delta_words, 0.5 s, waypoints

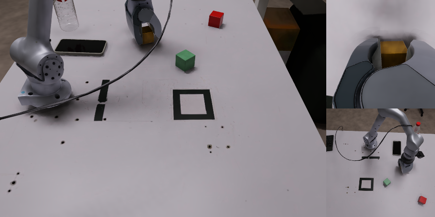R -61 460 774, 0 100 0, 93 0 37, 49. Camera 484, 0 72 70, 100 0 0

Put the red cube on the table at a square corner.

R left 2 up 24 near 1 tipaway 0 open 15
